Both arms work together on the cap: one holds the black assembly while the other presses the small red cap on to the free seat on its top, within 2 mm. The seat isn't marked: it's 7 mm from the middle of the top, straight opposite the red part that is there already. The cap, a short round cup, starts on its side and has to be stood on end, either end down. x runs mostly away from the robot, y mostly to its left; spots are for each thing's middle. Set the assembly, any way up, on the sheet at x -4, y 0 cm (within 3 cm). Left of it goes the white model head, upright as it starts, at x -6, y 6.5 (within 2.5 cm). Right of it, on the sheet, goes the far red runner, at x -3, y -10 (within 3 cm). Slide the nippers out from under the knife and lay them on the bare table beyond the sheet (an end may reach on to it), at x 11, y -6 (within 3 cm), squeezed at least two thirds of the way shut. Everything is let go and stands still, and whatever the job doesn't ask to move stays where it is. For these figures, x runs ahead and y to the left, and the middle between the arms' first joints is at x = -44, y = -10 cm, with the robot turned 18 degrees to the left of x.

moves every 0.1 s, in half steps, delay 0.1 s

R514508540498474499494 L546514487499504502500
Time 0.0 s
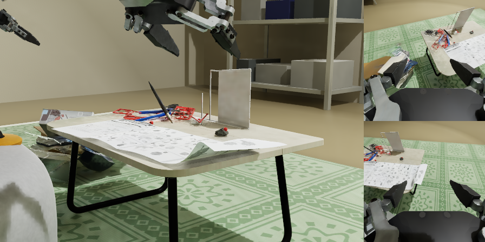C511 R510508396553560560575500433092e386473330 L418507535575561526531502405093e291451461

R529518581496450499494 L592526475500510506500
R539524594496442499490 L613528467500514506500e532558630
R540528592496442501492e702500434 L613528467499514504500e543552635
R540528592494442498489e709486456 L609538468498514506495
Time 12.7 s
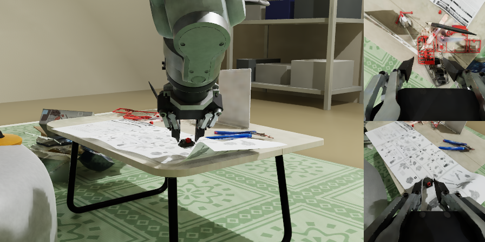C511 R504543433498567574600499504025e484432313 L503538534488595472404496528065e435435524

L499534496500492500500
L499532496500494500500
L497530495
L498530493
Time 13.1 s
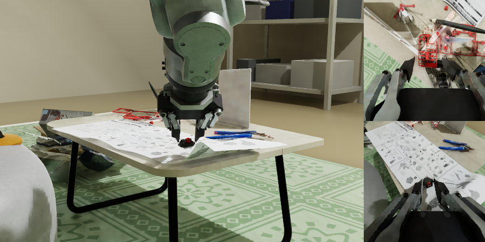C511 R504543433498567574600499504025e484432313 L504544533489595471403496524061e436439522

L497518495500500500492
L498506499500498500492
L499500502500500500484
L500500500500500500484e505504491
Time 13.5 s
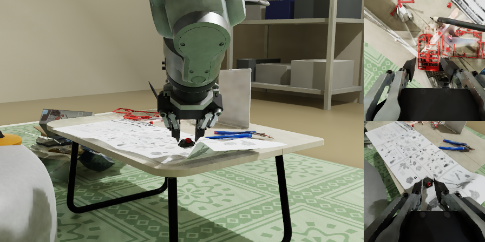C511 R504543433498567574600499504025e484432313 L503547532489595471403496523053e436441521

L500500500500500500484
L501500498500500500484e504504493
L501500498500500500484e504504493
L501500498500500500492e505506491
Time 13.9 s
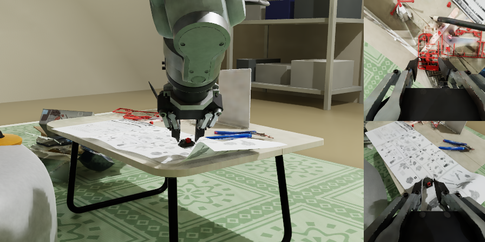C511 R504543433498567574600499504025e484432313 L503547532489595471403496523044e436441521

L500502500500500500492e505506491
L502494501498500499492e504502493
L501488504
L504474514
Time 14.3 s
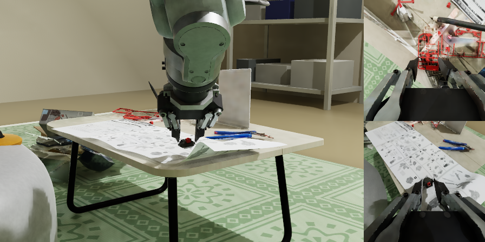C511 R504543433498567574600499504025e484432313 L503547532489595471403496523044e436440521

L506462521
L508454519
L506452513
L503472503
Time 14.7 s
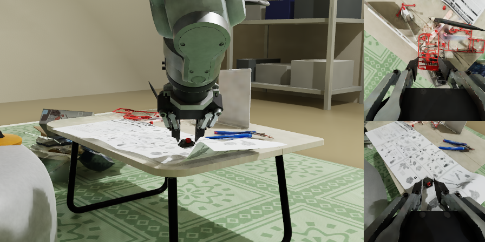C511 R504543433498567574600499504025e484432313 L504539536489595471403496523044e436438522

L501492496
L498502493
L499502496
hold
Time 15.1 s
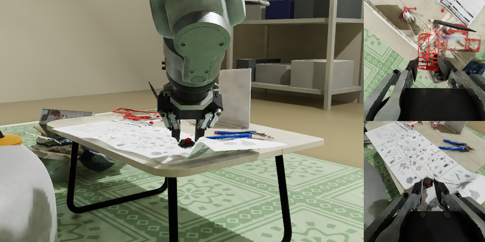C511 R504543433498567574600499504025e484432313 L504537537489595471403496523044e436435524

hold
hold
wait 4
L491464455500488500490
L482428410500476500490
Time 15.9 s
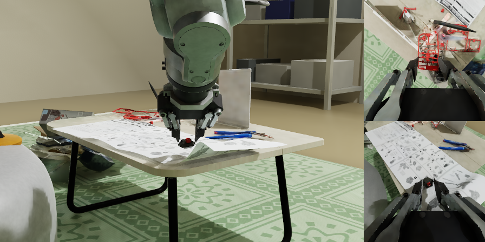C511 R504543433498567574600499504025e484432313 L504536535490595470402496520044e434434525

L474430366500476500490e418406585
L470460331497478501490e442440551
L465492325497480503490
L472504344497478501490
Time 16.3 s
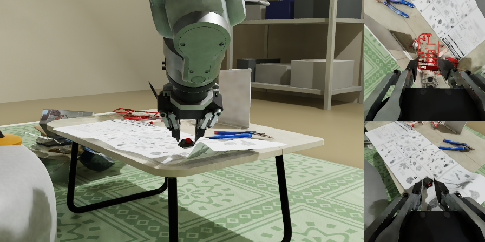C511 R504543433498567574600499504025e484432313 L502526511497595470400496497044e421420539

L477514348498478499490
L478524350498476499490
L480538353497476501490e510560488
L484544354499476502490e517574478
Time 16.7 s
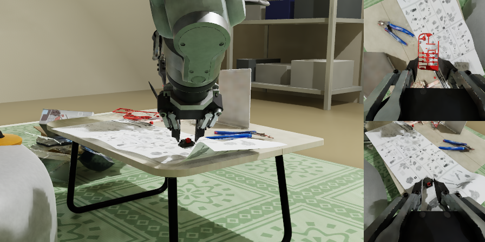C511 R504543433498567574600499504025e484432313 L499529486503595469402496479044e420422540

L494562362498482499490
L501572370498490499490
L497554430
L499528485
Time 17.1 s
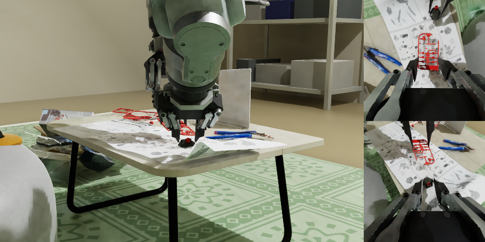C511 R504543433498567574600499504025e484432313 L498542455507595469406495465044e426437533

L506520514e509482497
L502520507e514478494
L500510506502500501521
L501504504502500501521
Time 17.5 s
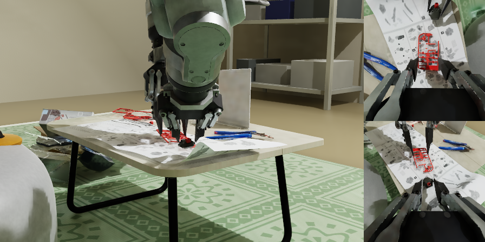C511 R504543433498567574600499504025e484432313 L498546455507595469407495465044e429437531

L501500504500500500516
L501500503500500500505
L501502504
L501502504
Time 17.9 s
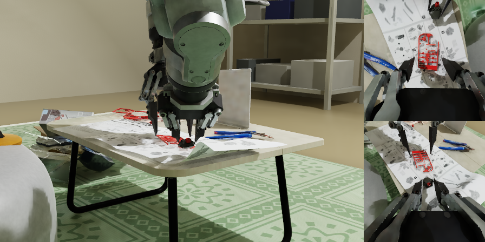C511 R504543433498567574600499504025e484432313 L498546455507595469407495465063e429436531

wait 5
L498476506
L499454510
L496452518501478492500
L491464522499456483500e466428542
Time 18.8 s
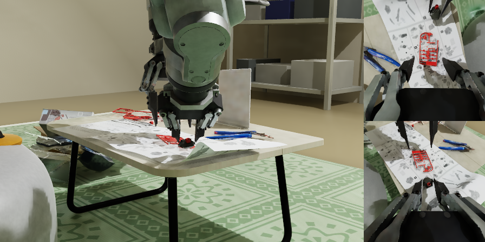C511 R504543433498567574600499504024e484432313 L499541457509595470408496460063e427433533

L473480531501452484500
L469486530500452485500
L470490528499450485495e437518539
L473490525499452485495e442528530
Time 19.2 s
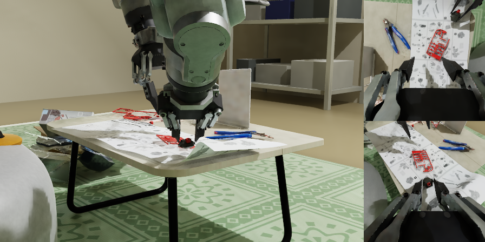C511 R504543433498567574600499504024e484432313 L497537466532592479431508428063e416427542

L473494525497452484488
L475496526497450484491
L474498528497450484487e466536508
L478498524497450482491e477534501
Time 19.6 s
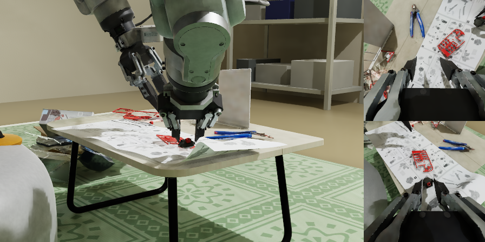C511 R504543433498567574600499504024e484432313 L494535475549587494465514408051e405436546

L475504532499450485487
L474508528498450487490
L481504532499450485486
L480506529497450484490e480574477
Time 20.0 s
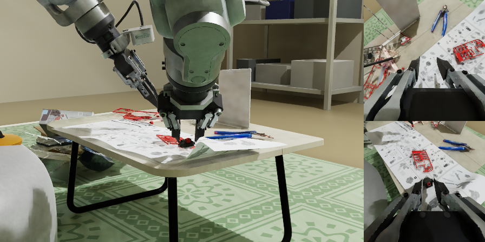C511 R504543433498567574600499504024e484432313 L491536483558580516505516401036e401446545

L481508532497448482487e482576471
L481510532497448482491
L487512536499448485488
L488514538499448485492
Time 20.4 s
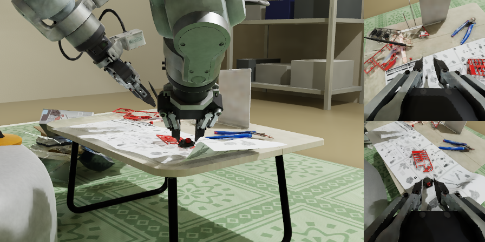C511 R504543433498567574600499504024e484432313 L487537491558572538544511411021e398461538

L490516537499448483495e308740313
L489518541503446484500e263776229
L461552584499434491500e297714246
L437584633501430498500e360624302
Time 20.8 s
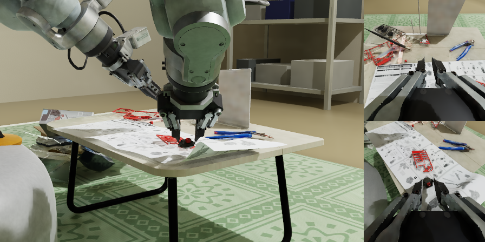C511 R504543433498567574600499504024e484432313 L492535491558564550565500424015e385486519

L441578592500456506500e433546401
L477532526501488504500
hold
hold
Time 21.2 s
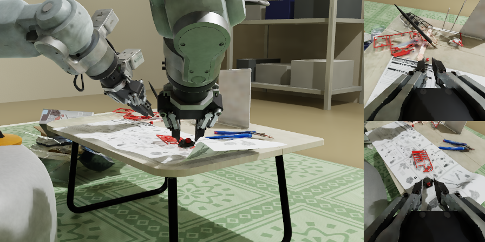C511 R504543433498567574600499504024e484432313 L484545505544564563582501443015e370500497

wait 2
L501506503500496500500
L501512504
L501510504499496502500e494510467
L501508504e489512461
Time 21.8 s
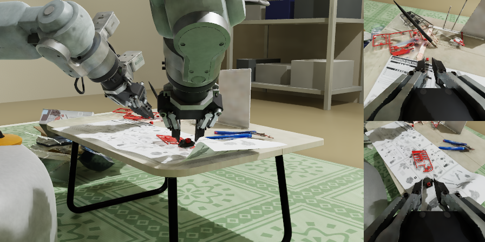C511 R504543433498567574600499504024e484432313 L485546506543564564583501444015e370500496

L500514500
L498514506500498500500
L501512504
L501512503e493508470
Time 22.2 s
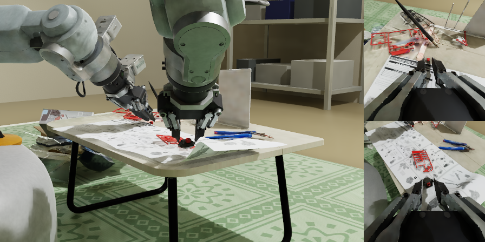C511 R504543433498567574600499504024e484432313 L485548507542564564583501445015e369501492

L502508501500498500493e493508470
L496506499497498501493
L497502501500500500490
L497500501500500500492
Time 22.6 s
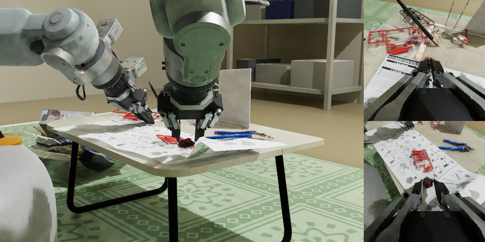C511 R504543433498567574600499504024e484432313 L485550507542564564584501445008e368502488

L498500499500500500495
L500500500500500500495
L500500500500500500495
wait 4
R487484542500494500490 L500486500
R473468584500488500490 L500474500
R464464619504486501490 L501464496478496489495
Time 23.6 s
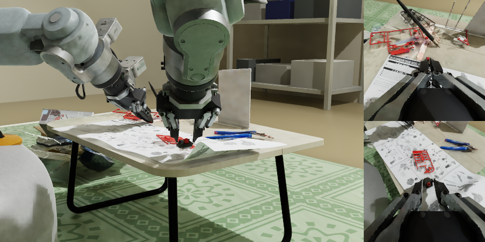C511 R502543437496569573600500506024e485435315 L485548507542564565584501445006e367502488

R464480621504486501490 L502462494459494476495e453500483
R462494618503486499490 L502454494454492473495e449502475
R467504616503486499490e518590569 L499460485450490478495
R470524606502488501490e510594575 L503458484452488480495
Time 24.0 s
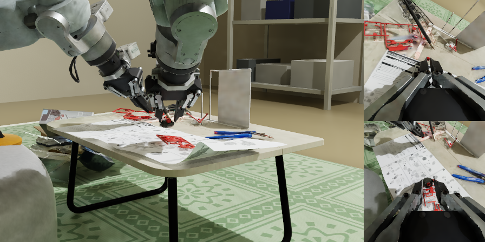C511 R495540458489568573599500515024e490446325 L485543505548573549584478450006e361502486

R473544596502494501490 L502462480450486484495
R486540552 L503470472449486488495
R496524513 L503472472450484492495e510502495
R508516496 L503480470451482497495e520502509
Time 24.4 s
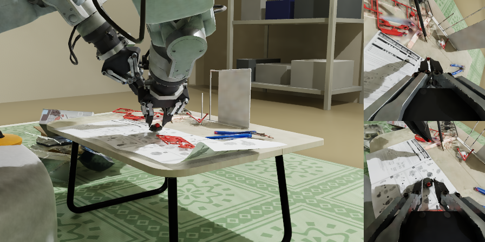C511 R490546477485567573598499521024e492462338 L485537497553582521584452475006e359503481

R501514498 L507480473452482499495
R496510499 L505488470451484503495
R497508497 L505496470449482507495e530500512
R497508495 L505504472450482511495e531498529
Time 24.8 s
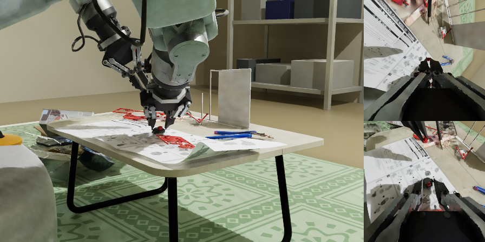C511 R490547477485566573598499521024e492463339 L486534489551586495586450505006e365504480

R497508495 L505508477454484513495
R497508495 L508512475453484515495
R497508495 L507516473450484518495e520488561
R497508495 L505520483453484521495e517484571
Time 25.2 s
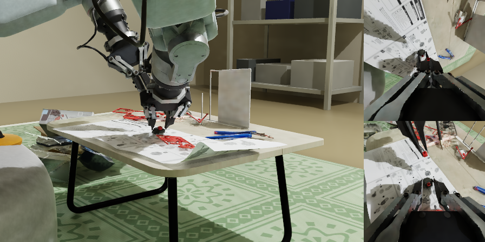C511 R490547477485566573598499521024e492463339 L488535481545584469588465532006e371503485

R497506495 L505524485455486521495
R497506495 L507524483453486521495
R497506495 L507526485453486523495e523486539
R497506495 L503518497474492515495e513488531
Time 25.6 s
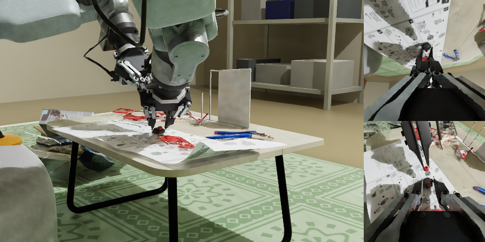C511 R490547477485566573598499521024e492463339 L489538476537574445587492548006e375501494

R499506496 L500512506496498507495
R499506496 L501500498
R499506496
R499506496
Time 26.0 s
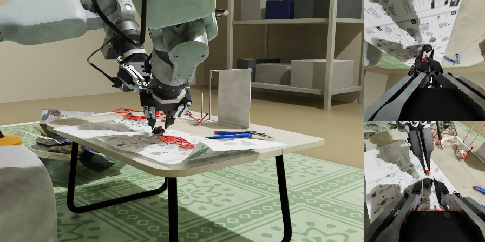C511 R490547477485566573598499521024e492463339 L489540477535572441586500551006e377499497

R499506496
R499506496
R499506496
R499506496
R499506496
R499506496
R497506495
R499506496
R499506496 L499510502
R497506495 L497520503
R499506496 L497514503e485490529
R499506496 L498514499e483488534
R499506496 L499518504
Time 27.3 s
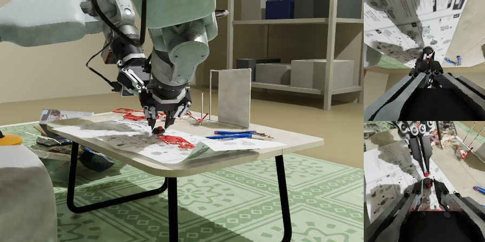C511 R490547477485566573598499521024e492463339 L489543477535572440586500551006e376499499

R499506496 L499518497
R499506496 L498510499
R499506496 L499510497e493496510
R497506495 L501512498e494496511
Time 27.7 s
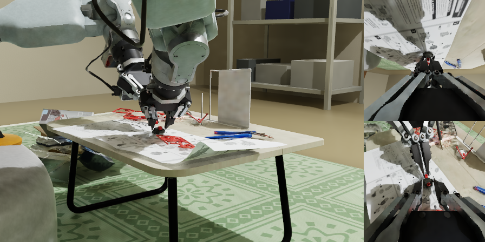C511 R490547477485566573598499521024e492463339 L489545477535572440586500550006e375498501

R499506496 L502516501
R499506496 L503514499
R499506496 L502510501
R499506496 L502506501
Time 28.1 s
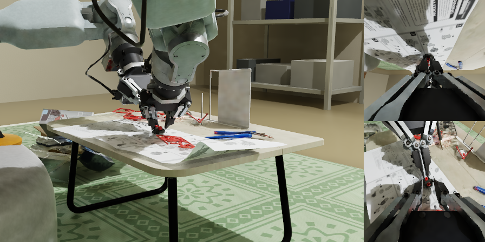C511 R490547477485566573598499521024e492463339 L489547476535572440586500550006e375498502

R499506496 L502506501
R497506495 L500506500
R497506495 L500504500
R499506496 L502504501
R499506496 L502504501
R497506495 L502504501
R497506495 L500506500
R499506496 L500506500
R499506496 L502504501
R497506495 L502504501
R497506495 L502504501
R499504497 L499504502
R499502497 L499502502
R499502497497500501519 L499502502500498500514
R499502497497500501519 L499502502500498500508
R499502497497500501516 L500504500500500500505
R503494505500500500506 L498504499
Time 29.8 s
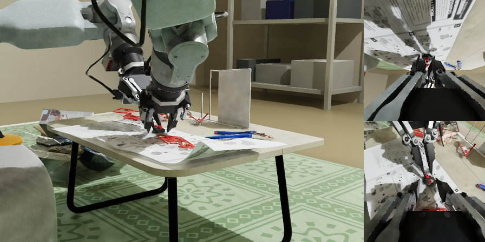C511 R490549476485568572598500521039e492463339 L489547477535572440586500551013e375498502

R502492507
R503492505
R503492505
R503492505
R505472497 L494486506
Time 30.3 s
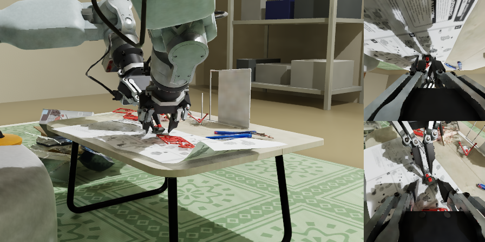C511 R490549476485568572598500521042e492462339 L489547477535572440586500551013e374498502

R506452487 L489470515
R516420463504506499500 L495464522521508488500
R523398442505512497500 L502466520540518475500
R528406419505512497500 L504464508543526472500
